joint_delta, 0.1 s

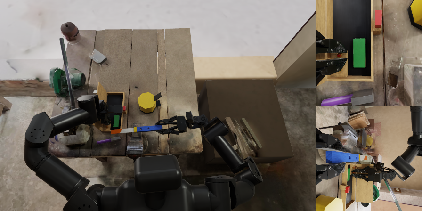R joints -16 -44 28 -111 -34 10 62, 359 -10 190, -7 98 -19, 100 7 0, 28. L joints -120 52 -139 -107 37 35 -47, 443 297 72, 0 -4 -100, -100 2 0, 13. Camera 17 -13 1265, 41 0 -91, -1 -100 0

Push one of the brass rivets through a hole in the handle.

R500500500500500500500472 L500501500498500501501493
